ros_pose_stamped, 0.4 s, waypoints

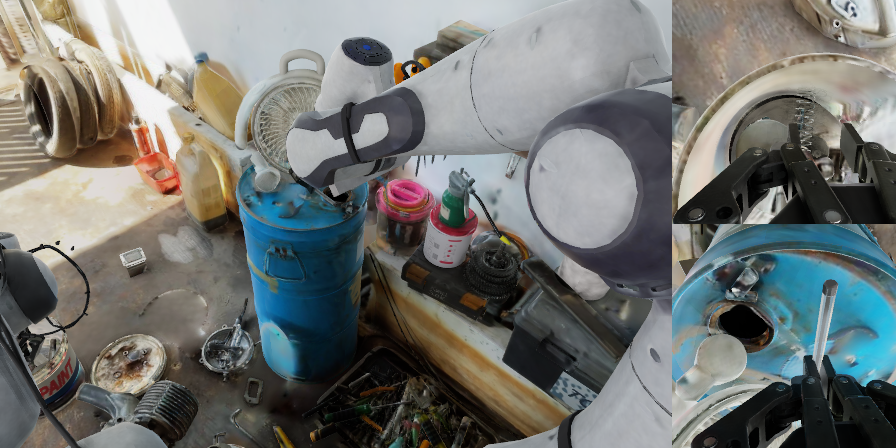R 610 11 601, 34 21 -92, -57 82 -3, 7. L 490 711 156, -33 11 -94, 2 99 11, 36. Camera -110 5 1150, 74 -4 -67, -3 -100 2
right_pose: {position: {x: 0.6098, y: 0.0110, z: 0.6011}, orientation: {x: -0.296, y: 0.933, z: 0.047, w: 0.199}}
right_gripper: {position: 0.0066}
left_pose: {position: {x: 0.4901, y: 0.7113, z: 0.1563}, orientation: {x: -0.001, y: -0.984, z: -0.057, w: 0.169}}
left_gripper: {position: 0.0363}

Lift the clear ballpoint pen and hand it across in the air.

right_pose: {position: {x: 0.6032, y: 0.0092, z: 0.6084}, orientation: {x: -0.305, y: 0.931, z: 0.051, w: 0.192}}
right_gripper: {position: 0.0000}
left_pose: {position: {x: 0.4913, y: 0.7122, z: 0.1563}, orientation: {x: 0.000, y: -0.984, z: -0.057, w: 0.169}}
left_gripper: {position: 0.0351}
